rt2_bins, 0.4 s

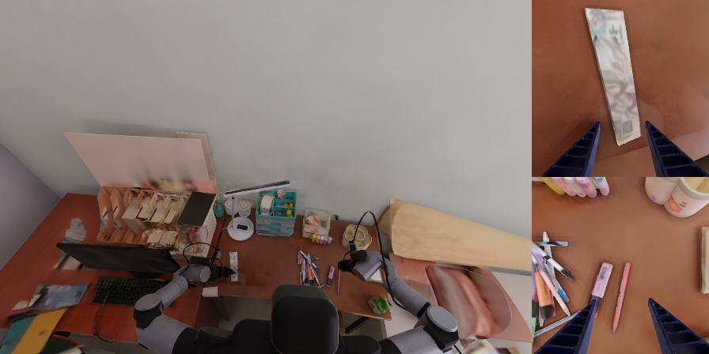R 423 -338 132, 40 3 -92, 0 -100 -4, 59. L 394 275 27, 37 -42 -83, 1 -89 46, 53. Camera -53 59 1300, 68 3 -73, 6 -100 1

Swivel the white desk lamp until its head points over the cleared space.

0 128 128 128 128 128 128 107 151 133 165 140 119 138 69
